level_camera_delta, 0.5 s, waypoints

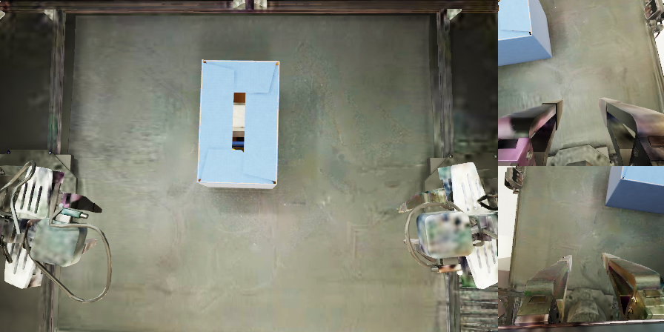R 225 576 -31, -50 86 -8, -16 -1 99, 39. L -245 589 -31, 47 88 -8, -18 1 -98, 39. Camera 848, -1 99 10, 100 1 0

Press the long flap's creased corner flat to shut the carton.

R500512499500500495501 L500500500500500500501
